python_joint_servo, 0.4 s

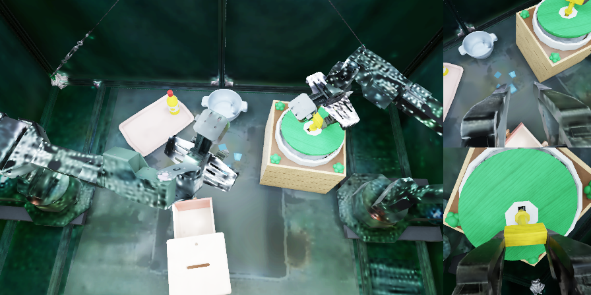R joints -43 -19 17 8 89 -72, 161 -255 255, -7 9 -99, 86 51 -2, 42. L joints -14 11 -16 47 81 -77, 32 -9 324, 66 -38 -65, -50 -87 0, 27. Camera -232 -27 927, 41 2 -91, 5 -100 1
right.servo_j([-0.753, -0.328, 0.300, 0.136, 1.562, -1.251])
right.gripper.move(0.042)
left.servo_j([-0.237, 0.200, -0.284, 0.821, 1.411, -1.349])
left.gripper.move(0.027)

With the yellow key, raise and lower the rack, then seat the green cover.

right.servo_j([-0.754, -0.329, 0.294, 0.144, 1.567, -1.253])
right.gripper.move(0.000)
left.gripper.move(0.028)
